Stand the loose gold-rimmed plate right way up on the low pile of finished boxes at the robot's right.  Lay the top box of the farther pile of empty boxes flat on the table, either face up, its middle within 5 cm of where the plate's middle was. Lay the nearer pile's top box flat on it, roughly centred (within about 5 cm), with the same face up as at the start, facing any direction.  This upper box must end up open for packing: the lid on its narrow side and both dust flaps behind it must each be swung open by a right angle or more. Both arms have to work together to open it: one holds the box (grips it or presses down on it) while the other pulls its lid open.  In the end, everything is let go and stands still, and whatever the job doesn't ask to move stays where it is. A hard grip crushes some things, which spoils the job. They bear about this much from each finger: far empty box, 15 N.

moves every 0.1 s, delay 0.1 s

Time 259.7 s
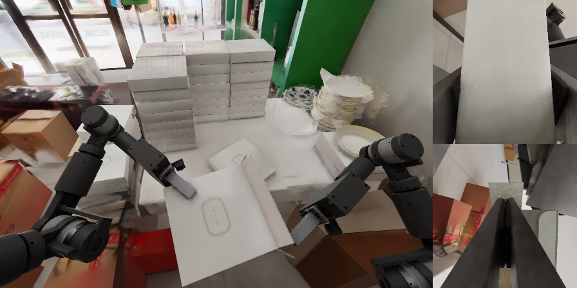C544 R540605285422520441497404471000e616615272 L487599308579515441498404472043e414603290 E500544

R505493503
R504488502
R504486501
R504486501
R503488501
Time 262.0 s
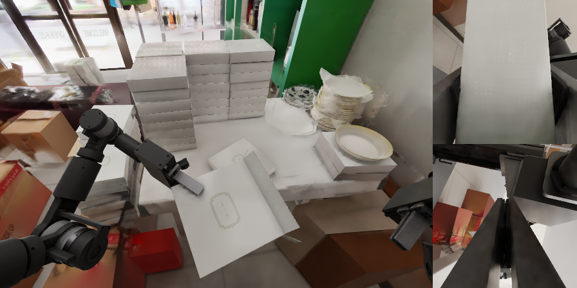C544 R582591279422520441497404471000e638607266 L492602313585520452507404472043e412606287 E500544

L523512531501477504500e490519483
L521504529502476501500e489521480
L518495525502477498500e490520479
L515486519502480494500e491518479
L512479512502484492500e492515481
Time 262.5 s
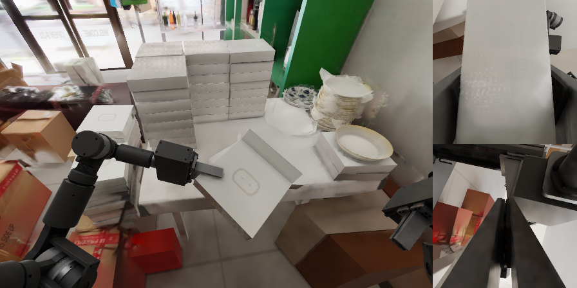C544 R582591279422520441497404471000e638607267 L503604328597523491520405477043e408616278 E500544

L508476506502487492500e493512483
L505478502501491492500e494509486
L502486500501495495500e496505491
L500495500e498502496
hold
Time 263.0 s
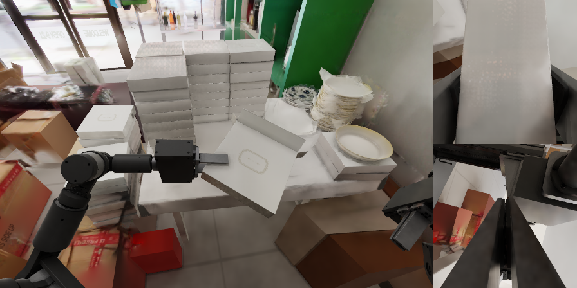C544 R582591279422520441497404471000e638607267 L506595330599511509513403477043e405621271 E500544

hold
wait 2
L501502504498498500500e501501498
L504510517495493500500e503502496
L506521532492487500500e505503494
L506531543490482499500e507505491
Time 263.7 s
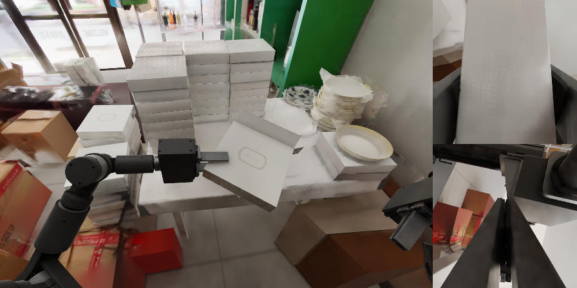C544 R582591279422520441497404471000e638607267 L507598336598512516515402484043e405622270 E500544

L505537548489479499500e508506489
L503539547491478498500e510506489
L502536542494479497500e510506488
L502532533496482497500e511505488
L504524522499485496500e511505488
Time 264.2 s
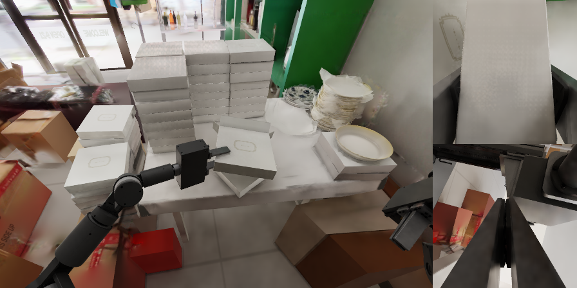C544 R582591279422520441497404471000e638607267 L509617359586514550513401506043e410625264 E500544

L506516512502488496500e509505488
L508510505504492496500e508504489
L508505500504495497500e506502492
L505501498502498498500e503501495
L502500499e501500498
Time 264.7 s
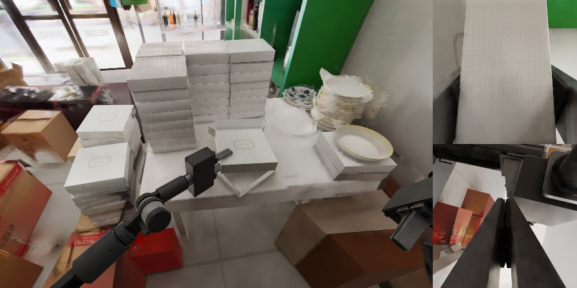C544 R582591279422520441497404471000e638607267 L512624364577507564505400505043e414627259 E500544

hold
hold
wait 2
R500499500500500500507 L500502500
R500499500500500500507 L500504500
R501500500500500500512 L500509500498500501500
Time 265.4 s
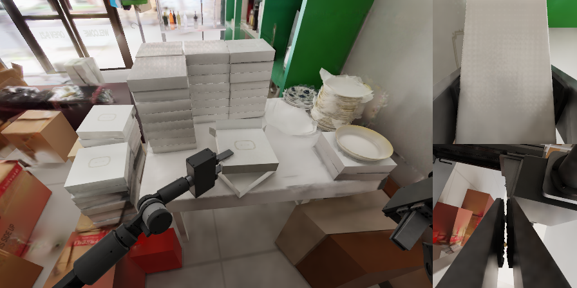C544 R582591279422520441497404471002e638607266 L513625364577506564505400504043e414627259 E500544

R500500500500500500510e508495496 L500512500
Re510493496 L501508500
R501499500500501500511 L500509500499500501500
R500499500500500500511 L500512500498500502500
L500508500
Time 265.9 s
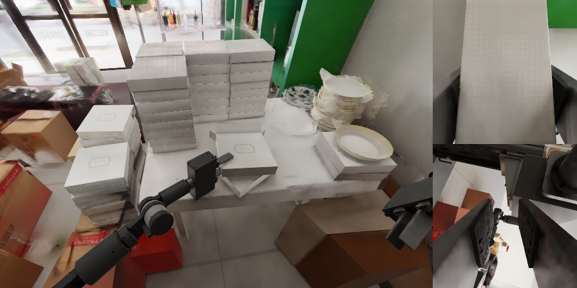C544 R582591279422520441497404471022e640606266 L513630364577509564506400506043e414627259 E500544

R500500500500500500511 L500504500499500501500
R500500500500500500511e509494496 L500505500499500502500
R500499500500500500515e509493496 L500503500498500503509
R500499500500501500512 L500500500496500504500
R500500500500500500513 L500499500495500505514e501498504
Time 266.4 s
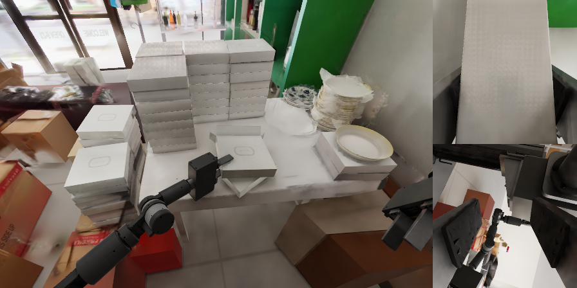C544 R582591279422520441497404471044e641605265 L513632364576513563510401508044e415627259 E500544

R500500500500500500510 L500500500494500506510e498497508
R500499500500500500507 L498500499497500506509
L497498498497500504506
Re507494497 L494499495498500503500
Re507494497 L491500492e484502500
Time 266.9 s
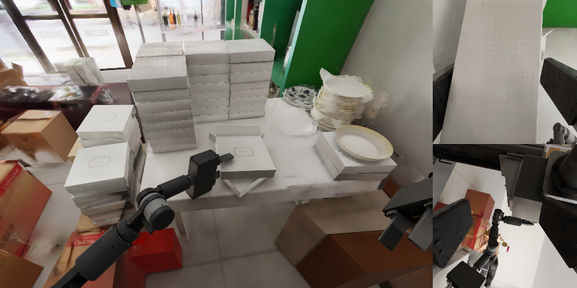C544 R582591279422520441497404472059e642604265 L512632363575525562519403517061e415626260 E500544

L491500492e481502500
L489501492
L489500491
L489501491
L490501491
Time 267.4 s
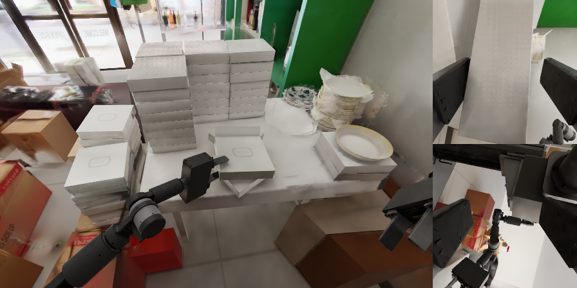C544 R582591279422520441497404472059e643603264 L507632359574526562519403517061e409628259 E500544

L490500491
Re506495498 L489499491e484501496
Re506494497 L489499491e484501496
L490499492
L494499495
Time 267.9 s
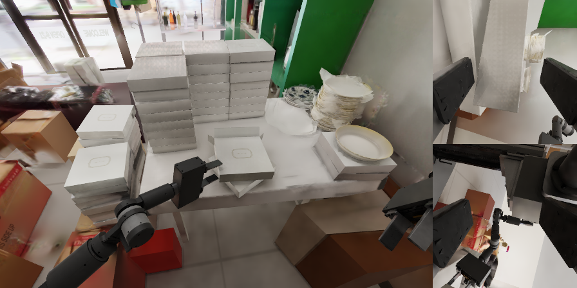C544 R582591279422520441497404472059e645602264 L501631354574526562519403517061e402629255 E500544

L496497496
L496494496
L496493496
L496493497
L496494497
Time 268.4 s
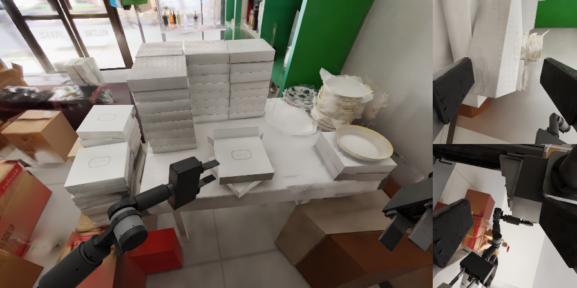C544 R582591279422520441497404472059e645602263 L499629352574526562519403517061e401630254 E500544

L496495497
L497496498
Re505495498 L497496498
Re505495498 L498496498
L498497498e493498503
